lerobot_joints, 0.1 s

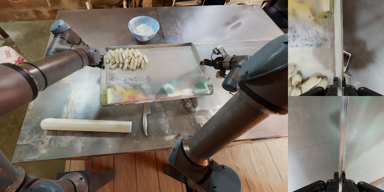R joints 48 -62 115 -163 -49 -26, 654 -481 91, 64 31 -70, -2 92 39, 7. L joints 77 -59 93 -129 -112 -15, 661 191 87, 1 -39 -92, -2 92 -39, 8. Camera 98 -13 756, 45 -7 -89, -8 -100 3
{"right_j1.pos": 48.5, "right_j2.pos": -62.4, "right_j3.pos": 114.7, "right_j4.pos": -162.5, "right_j5.pos": -49.0, "right_j6.pos": -26.1, "right_grip.pos": 8, "left_j1.pos": 77.0, "left_j2.pos": -58.9, "left_j3.pos": 92.7, "left_j4.pos": -129.3, "left_j5.pos": -111.9, "left_j6.pos": -14.5, "left_grip.pos": 9}

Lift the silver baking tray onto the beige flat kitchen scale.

{"right_j1.pos": 50.6, "right_j2.pos": -62.6, "right_j3.pos": 116.1, "right_j4.pos": -165.5, "right_j5.pos": -49.7, "right_j6.pos": -23.5, "right_grip.pos": 0, "left_j1.pos": 79.0, "left_j2.pos": -58.5, "left_j3.pos": 92.3, "left_j4.pos": -128.4, "left_j5.pos": -112.0, "left_j6.pos": -12.3, "left_grip.pos": 0}
